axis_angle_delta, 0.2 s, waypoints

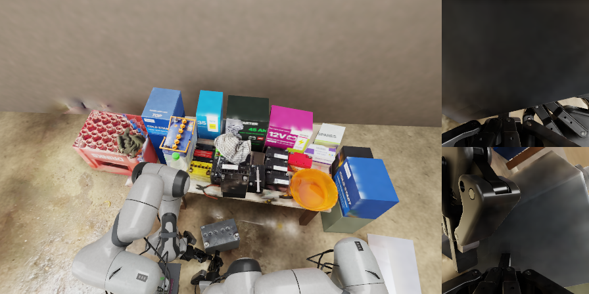R 177 81 79, 96 -10 -27, 19 -49 85, 0. L 157 119 58, -4 -85 -52, -54 -42 73, 0. Camera -87 36 1490, 55 4 -83, 6 -100 -1

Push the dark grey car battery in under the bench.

right position: -0.2 0.1 0.1; rotation: 0.30 0.93 0.23 0.2; gripper: 0.0
left position: 0.2 -0.1 -0.2; rotation: -0.49 -0.84 0.24 0.2
